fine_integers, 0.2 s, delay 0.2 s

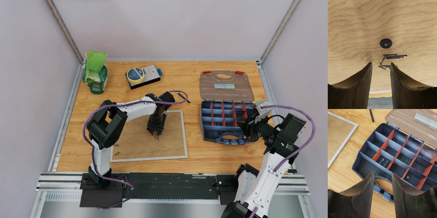R 208 -291 225, 79 47 -40, 51 -86 1, 29. L 238 77 27, 3 1 -100, -23 -97 -1, 26. Camera -155 14 969, 49 2 -87, 1 -100 -2
20822,-29092,22516,-23237,-6474,-15284,2948,23827,7727,2694,-31118,3582,-472,2565

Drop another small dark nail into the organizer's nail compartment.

20820,-29096,22511,-23255,-6452,-15257,2984,23652,7749,1640,-31014,3950,-344,2520
